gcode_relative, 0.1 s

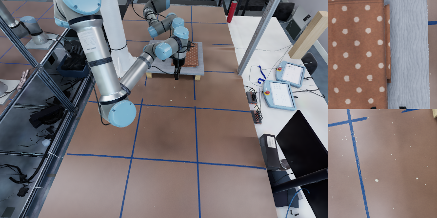R 451 -325 230, 0 1 -100, 19 98 0, 37. L 438 -66 136, 0 0 -100, -4 -100 0, 36. Camera 418 -1121 1002, -4 57 -82, 100 7 0

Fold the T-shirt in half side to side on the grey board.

T2 G91 G1 X2.0 Y0.0 Z-0.9 A0.0 B0.0 C0.0 S36.6
